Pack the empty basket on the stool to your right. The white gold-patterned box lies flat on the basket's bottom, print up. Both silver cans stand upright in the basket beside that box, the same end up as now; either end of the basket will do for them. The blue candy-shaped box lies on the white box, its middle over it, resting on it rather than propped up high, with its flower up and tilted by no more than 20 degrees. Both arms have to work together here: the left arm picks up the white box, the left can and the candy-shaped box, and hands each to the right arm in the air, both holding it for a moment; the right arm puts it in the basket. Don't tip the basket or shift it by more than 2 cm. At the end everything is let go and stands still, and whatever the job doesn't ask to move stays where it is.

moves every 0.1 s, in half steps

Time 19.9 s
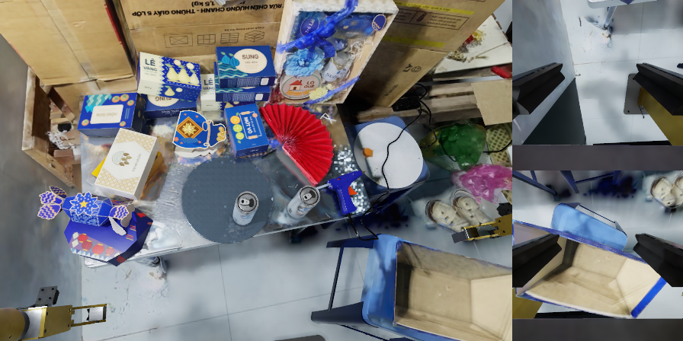C567 R663694283500600498599500511092e700642252 L428692241499600502600500510090e395646211

L509486509
L516470518502502504500
L536440542503506508500e527434565
L550416557503508510500e542406583
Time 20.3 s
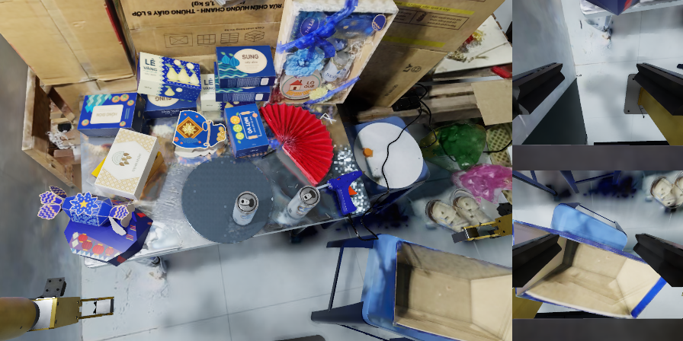C567 R663694283500600498599500511092e700642252 L433684246496600502600504509090e400638219

L549412573509508515500
L554422578510512519500
L556452582511516529500
L553478586514520538500e585428551
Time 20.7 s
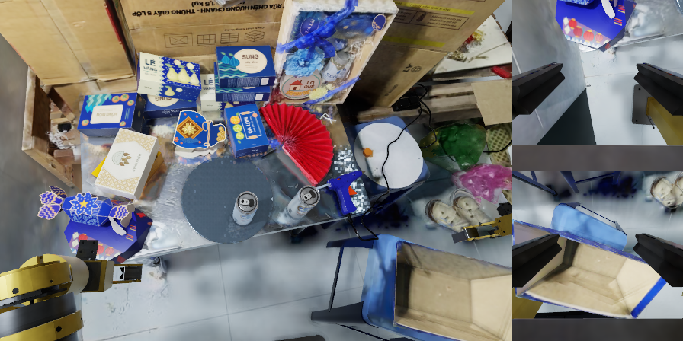C567 R663694283500600498599500511092e700642252 L443673262480597510598520502090e416623234

L550494584514522542494e582432541
L537494588516522544494
L545498587514522544493
L550500584514522544500
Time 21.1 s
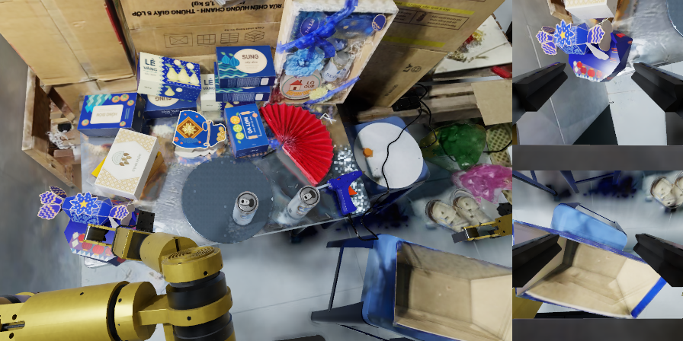C567 R663694283500600498599500511092e700642252 L451673281454585524586550491084e435614241

L550498584514522544494e613472512
L550500584514522544495e614480504
L538498578516522544495
L533502566516522544500
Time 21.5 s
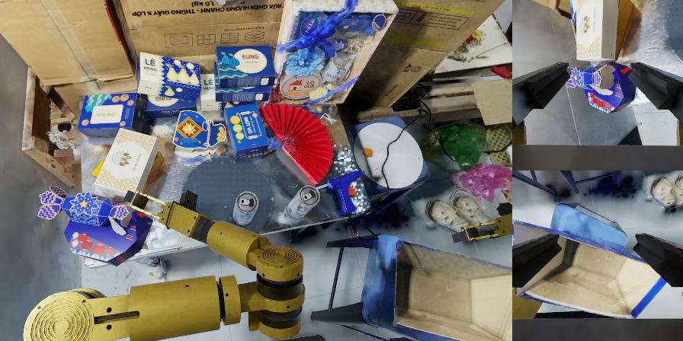C567 R663694283500600498599500511092e700642252 L459673298435564541565575486078e456613241

L517512546516520544500
L503518530513520546500
L492524517512522543500
L489526513514522544500
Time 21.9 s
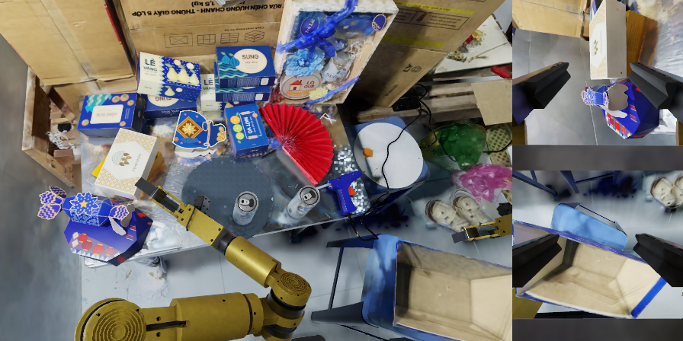C567 R663694283500600498599500511092e700642252 L458677306427536558536593488078e466622238

L487528513514520544500
L485526512512518541500
L491518507509514529500
L496512502506510519500
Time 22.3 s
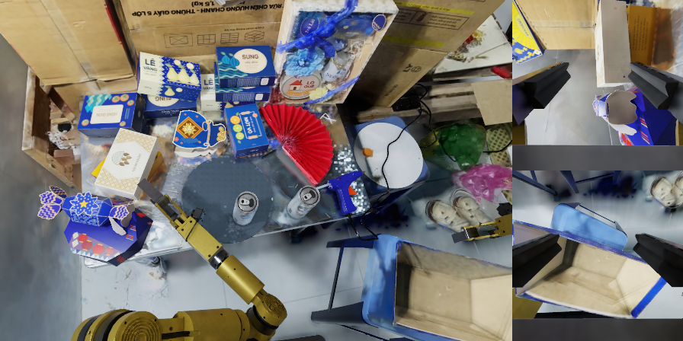C567 R663694283500600498599500511092e700642252 L456681308428513568511599492078e469633235

L498504500501504510500
hold
L504496498
L504496498
L504496498
L504496500
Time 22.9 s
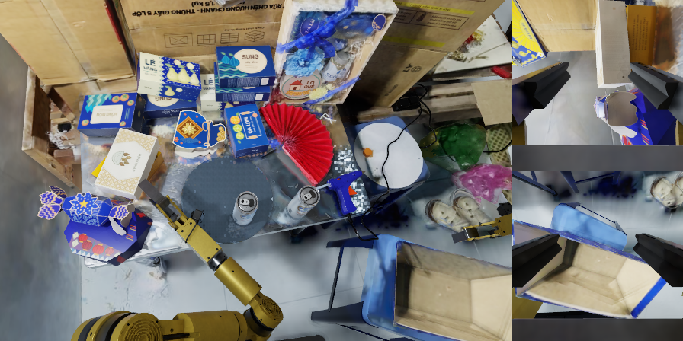C567 R663694283500600498599500511092e700642252 L455682308428511569508599493078e469635234

L504494500
L502496498
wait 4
L498508498
L492520495
L482532498
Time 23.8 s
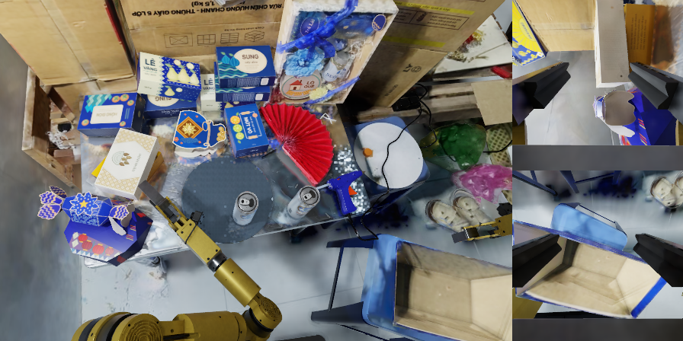C567 R663694283500600498599500511092e700642252 L455683308429511569508599493078e469635234

L476540504
L466530515
L461518526
L465506529502500500493
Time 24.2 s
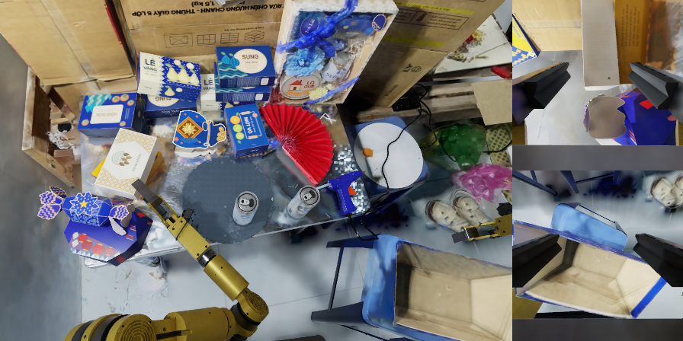C567 R663694283500600498599500511092e700642252 L449690312429511570508599492077e466638234

L469500525502500500493
L480494516500498500481
L489490507500498500485
L496486504500500500477
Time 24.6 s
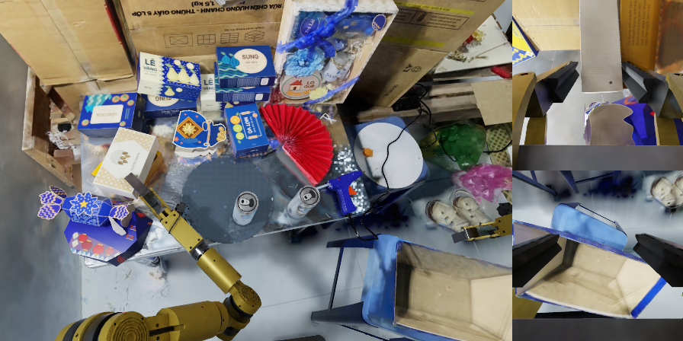C567 R663694283500600498599500511092e700642252 L446690315429511569508599493055e463637235

L498486502500500500486
L500472504500500500485
L501458508502500500489
L501436514502500500490
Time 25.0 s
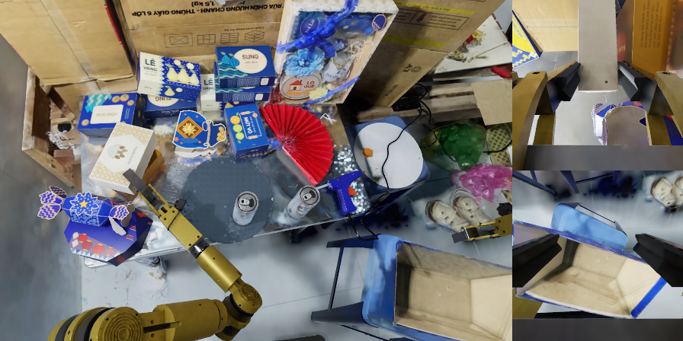C567 R663694283500600498599500511092e700642252 L446683316429511570508599492047e461633237

L502418516500500500490
L500406516502500500490
L501402514
L501424512
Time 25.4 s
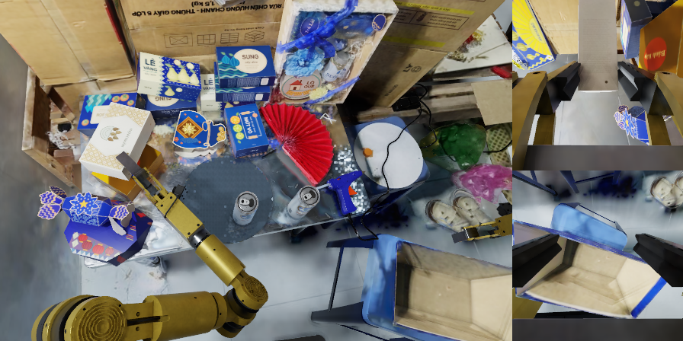C567 R663694283500600498599500511092e700642252 L447667318429511570507599492047e458623240

L501448510
L500474504
L498490500
hold
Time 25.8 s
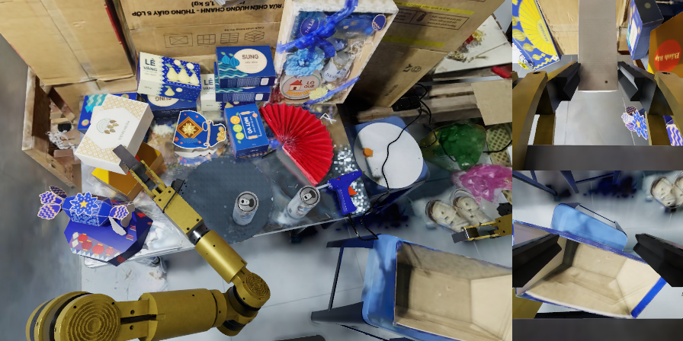C567 R663694283500600498599500511092e700642252 L447661319429511570508599493047e457619241

hold
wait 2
R496494502499500506500 L520496498500506500490
R492488503501502512500 L539492494500512500490
R485476505500504524500 L576484488500522502490
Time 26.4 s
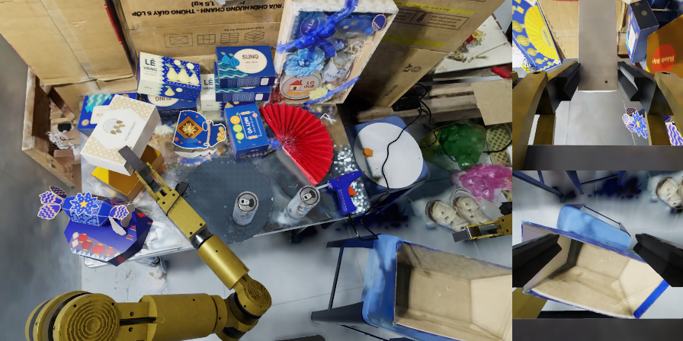C567 R661692284493600498599507511092e703641251 L451660318433510574507599492047e458618241

R479468506499502534500e565478477 L606478483500532504490
R481462508500504540500e578476468 L627476479500538504490
R489460507500506538500 L631476477500540504490
R485462509498506540500 L633476476500540504490
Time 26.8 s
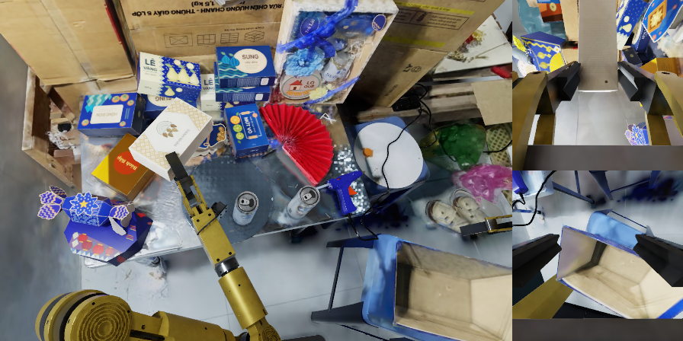C567 R655683285464593499593536509092e714640245 L477655314455509589502600491047e462615241

R479464508498506542500 L631478475500540504490
R477464508497506544500 L633482476500540504490
R475468505497506546500e522534464 L633484476500540504490
R473466507497506548492e510542465 L635486476500540504490e521492496
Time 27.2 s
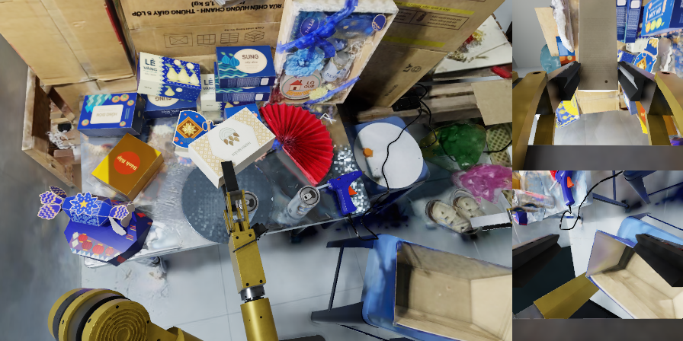C567 R649674288435576500575565506091e718646239 L504651309482508598496600491047e468611240

R475468505497504546492 L633486476500540504490e517494496
R471466507497506548491 L631490473500540502490
R469464507497506550500 L631488473500540504490
R469464507497504550495 L631486473502540504490
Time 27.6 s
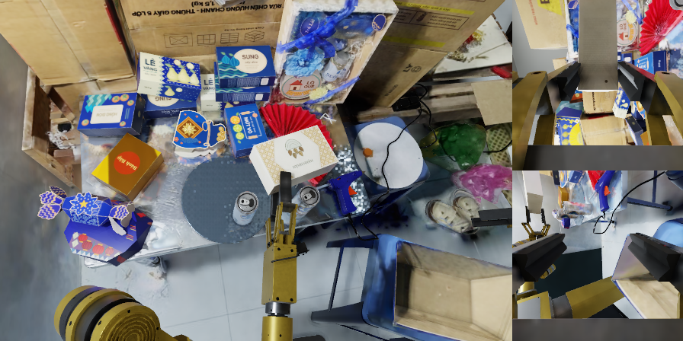C567 R643666289412548502548588504081e715656234 L533649304512509599491599492047e471607239

R469464509497504550500 L629484473502540502490e504486498
R471466509497504546500 L629488473500540504490e498488500
R471470507497504544500 L625492477500538504490
R471472507499504544500 L627488477502538504490
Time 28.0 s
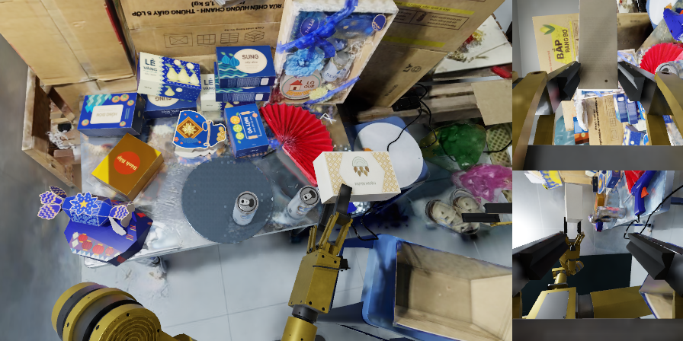C567 R637658291401517504517599503077e706665230 L562648298541510591487599495047e472604239

R473474507498504542500 L627488475502538504490
R475474507498504540500 L621488478502536502490e496490500
R475474507498504538500 L615488480502534502490e496496502
R481482506499502530500 L582492486500524502490
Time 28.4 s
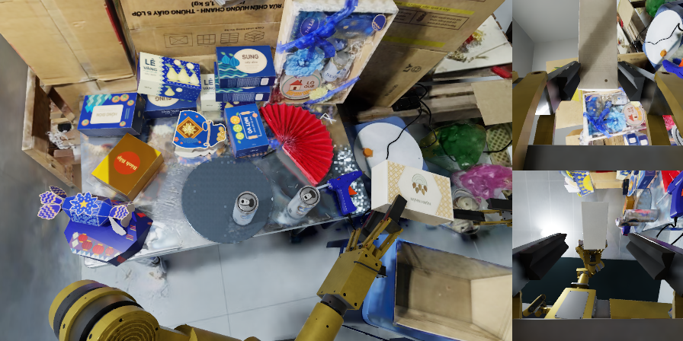C567 R632653293401489507489599502077e697672228 L587647293563511577483599499047e472601239

R488488503500500520500 L551492493500516502490
R494492503499500508500 L524496496500508500490
L504496500
L500500500
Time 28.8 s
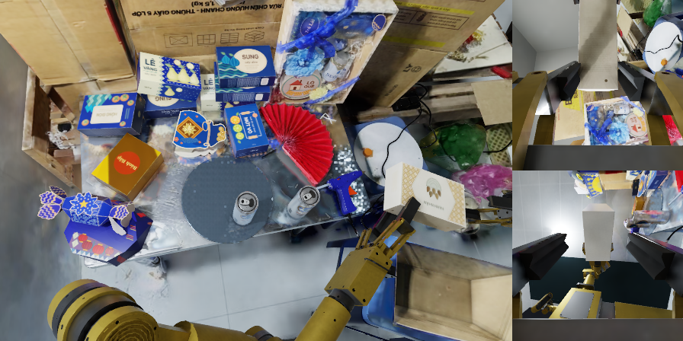C567 R631652293402483507483599502077e694673228 L592646292567512573482598500047e472600238

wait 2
R492498499
R480498498
R464496496
R448494497
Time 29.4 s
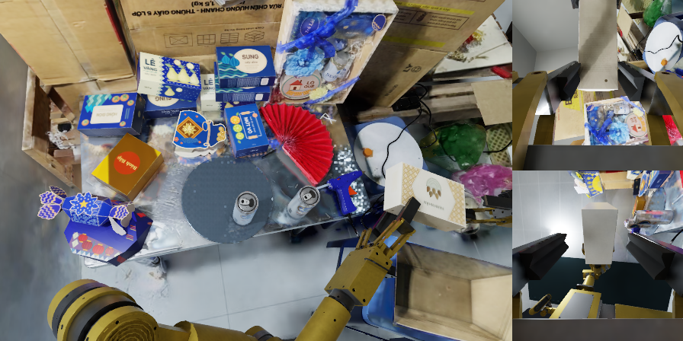C567 R626651293402483507483599502077e691675227 L592646292567512573482598500047e472600238

R444492498
R446490500
R458492500500500502485
R470494499500500502485
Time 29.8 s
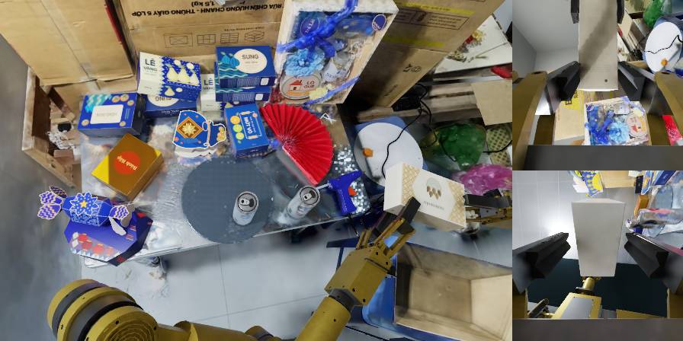C567 R617650293402483507483598502073e685677226 L592646292567512573482598500047e472600238

R484498500500500500472
R494498499500500500482
R500498500500500500482
R500500500500500500491
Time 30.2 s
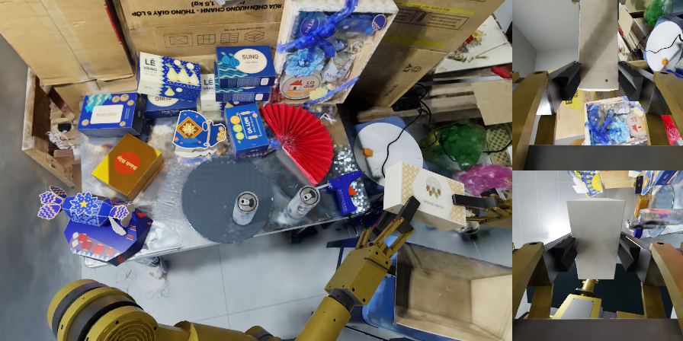C567 R615649294402483508483598502044e684678226 L591646293567511574483599500044e472600238

R500500500500500500492
R500500500500500500494 L500500500500500500493
R500500500500500500494 L500500500500500500493
R500500500500500500494 L500500500500500500493
R500500500500500500504
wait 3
L500500500500500500514
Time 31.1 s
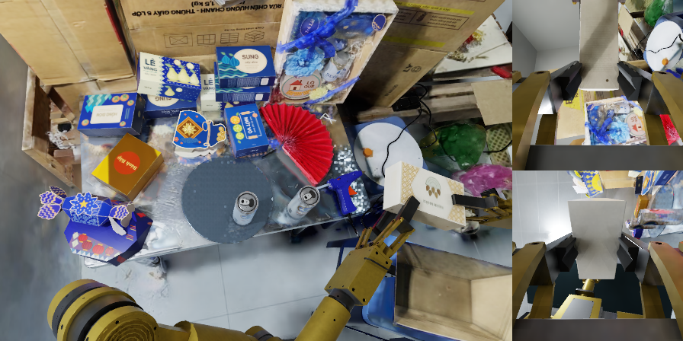C567 R615650294402483508483598502043e684678226 L591645293567511574483599500045e472600238

L500500498500500500505
R504502504 L495500493500500500524
R507502509 L489498489500500500519
R523504514498500498500 L470500481497496494521
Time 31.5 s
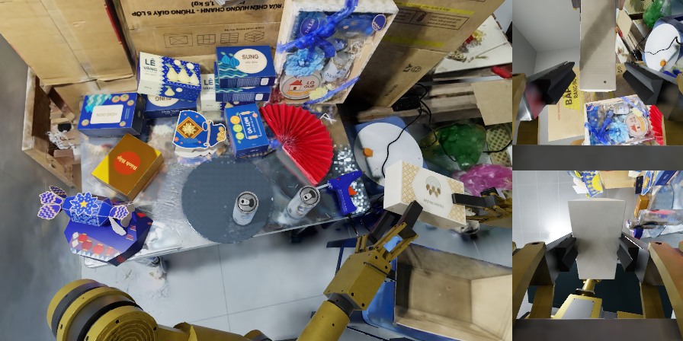C567 R616650294402483507483598501043e685677227 L590645290567511574484599500068e472601239

R536508518499500494500 L455504473493490487510
R547516495496500479500 L436520477483480472506
R556520468495498467500 L421530484474470459500
R562532440494498457500 L415546489467466452500e493620489
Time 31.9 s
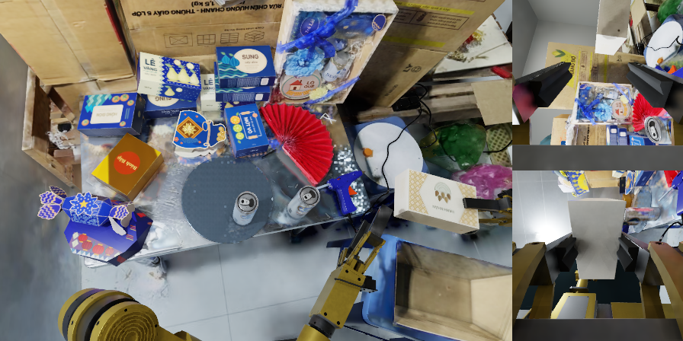C567 R625653291400500506500600497043e695673227 L575647287555506584509599487074e470613238

R568540423491500449500 L412550491465464448500e494626479
R573548413492498445500 L412556491465462448507
R578552406490498441500 L410554493463460446507
R578556407490498441500 L414554491463462446510
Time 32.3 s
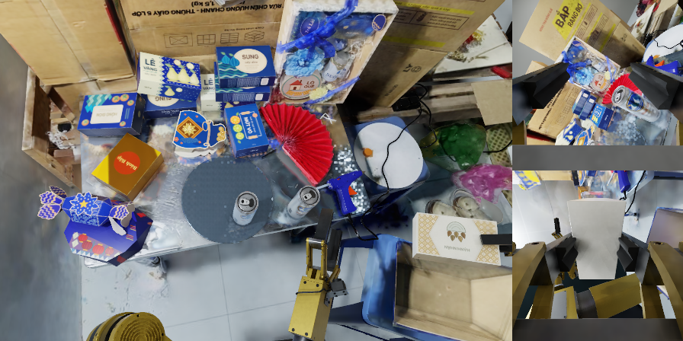C567 R638661274406534504534594490043e711669221 L557655288534509594548584474079e470633234

R578560407492496441500 L412554493465462446507
R573564413492496445500 L410556493465462446509
R567564420491498449500 L410560493465460446506
R548548443494500463500e540474480 L410574495465460448506e478574458
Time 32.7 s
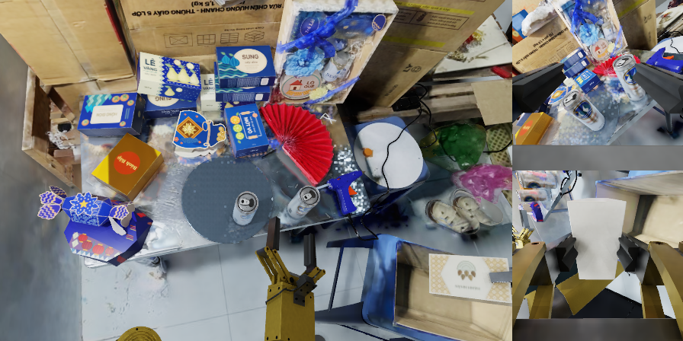C567 R654675255429570498570570485043e723662218 L536667287511526596587544479087e467649226

R532532463496498478500e532480481 L412588493465462448500e466574456
R518520478497498488500 L412600493467462448500
R507506495 L414600495469464453500
L436576495477474467500
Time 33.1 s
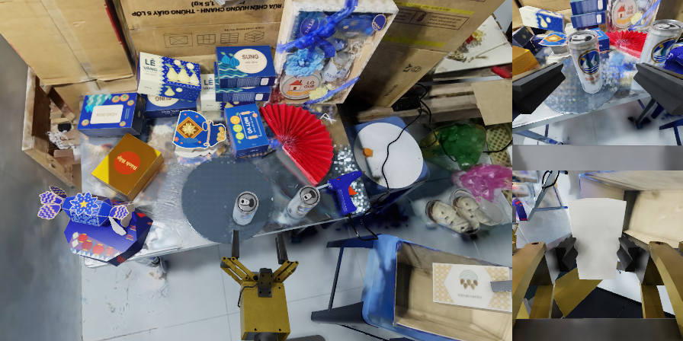C567 R657678251434575497575565484043e727659216 L520684286499545589600507498089e460662219

L456552497484482478500
L480526498493492489500
Re509494495 L492508499
Re509494495
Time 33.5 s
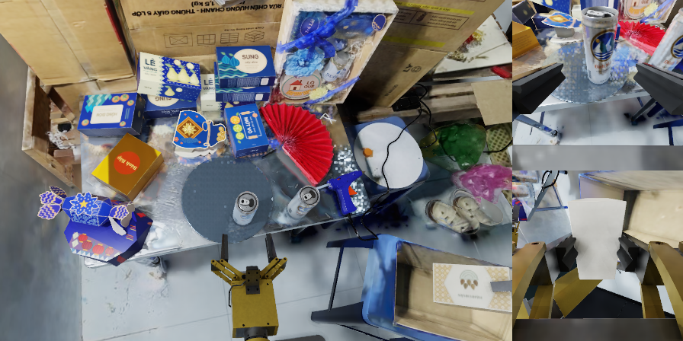C567 R658678251435576497575564484043e727659216 L515689285497549587600500504089e457664217

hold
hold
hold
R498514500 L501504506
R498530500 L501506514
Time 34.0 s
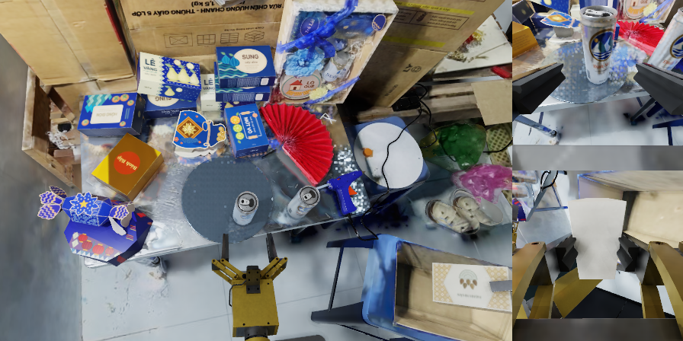C567 R658680251435576497575564485043e727660214 L516690286498550587600499503089e456664217

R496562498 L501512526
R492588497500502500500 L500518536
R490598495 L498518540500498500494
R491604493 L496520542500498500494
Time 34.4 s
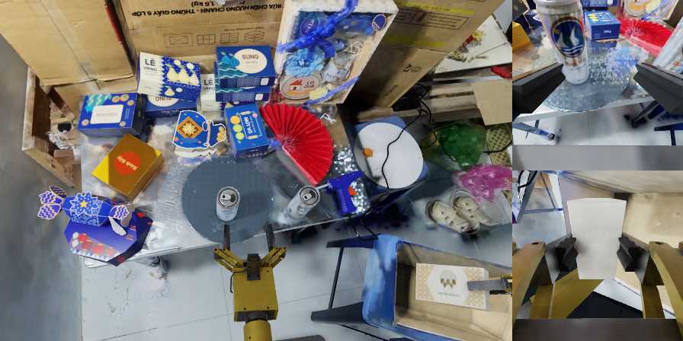C567 R657698252435576499576564486043e723668204 L517694293498550587600499503087e454664218

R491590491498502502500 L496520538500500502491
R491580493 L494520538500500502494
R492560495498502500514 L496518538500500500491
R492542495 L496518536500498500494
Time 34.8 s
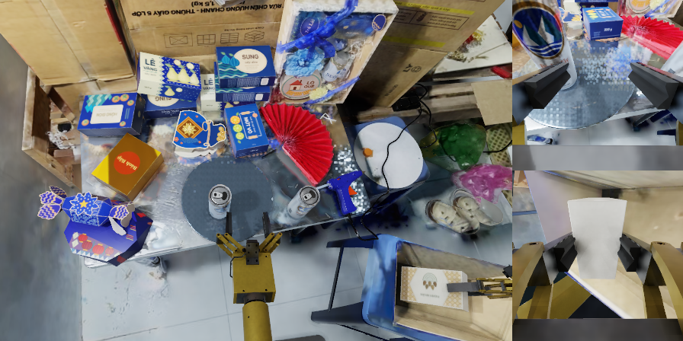C567 R655713252435576499575564484050e720673195 L516699300498550586600500503077e452662219

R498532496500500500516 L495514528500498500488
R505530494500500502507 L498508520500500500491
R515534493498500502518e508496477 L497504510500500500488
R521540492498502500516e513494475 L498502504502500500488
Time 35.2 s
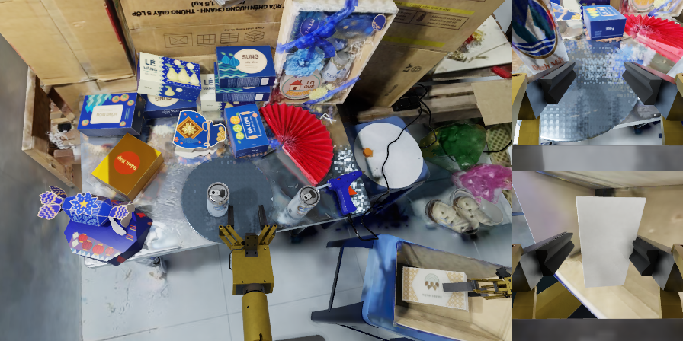C567 R657719251434575500575565484069e720674191 L516700304497550587600499503062e452662220

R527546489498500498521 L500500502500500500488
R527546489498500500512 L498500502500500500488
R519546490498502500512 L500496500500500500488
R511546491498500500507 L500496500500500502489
